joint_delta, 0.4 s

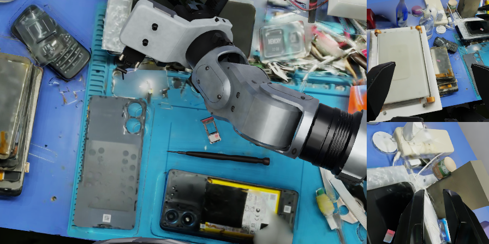R joints -70 -36 64 -7 39 41 -17, 369 14 102, 74 46 -49, 67 -49 56, 19. L joints 61 56 110 -32 -83 63 -47, 150 288 272, 77 -27 -58, -32 -95 2, 82. Camera 147 -5 860, 9 -1 -100, 2 -100 1

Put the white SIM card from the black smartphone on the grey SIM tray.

R543518399513731547391501 L500500500500500500500501
